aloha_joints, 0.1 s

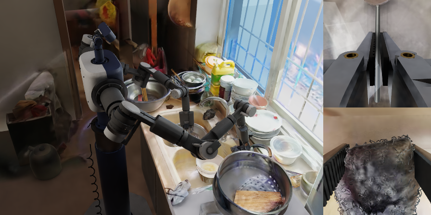R joints -34 64 59 -67 36 97 22, 675 -397 157, 25 -4 -97, -13 -99 1, 60. L joints 21 103 4 -51 -81 64 57, 492 -68 34, -1 -29 -96, -86 49 -14, 5. Camera -249 -1453 1358, 31 77 -56, 93 -37 0
[0.358, 1.805, 0.064, -0.893, -1.420, 1.113, 0.988, 0.07, -0.600, 1.118, 1.037, -1.168, 0.627, 1.686, 0.378, 0.80]

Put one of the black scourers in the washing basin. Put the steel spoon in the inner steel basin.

[0.287, 1.753, 0.024, -1.032, -1.422, 1.194, 0.905, 0.00, -0.608, 1.100, 1.036, -1.320, 0.655, 1.776, 0.472, 0.26]
